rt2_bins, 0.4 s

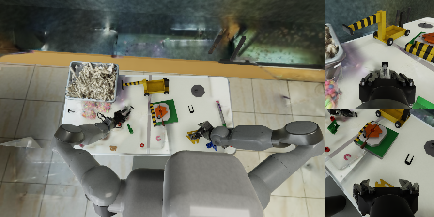R 356 -154 128, 27 31 -91, 75 -67 0, 89. L 497 293 16, 69 -45 -56, -55 -83 -1, 28. Camera 70 47 1388, 32 0 -95, 5 -100 1

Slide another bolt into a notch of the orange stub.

0 128 128 128 128 128 128 0 134 124 123 128 128 128 173
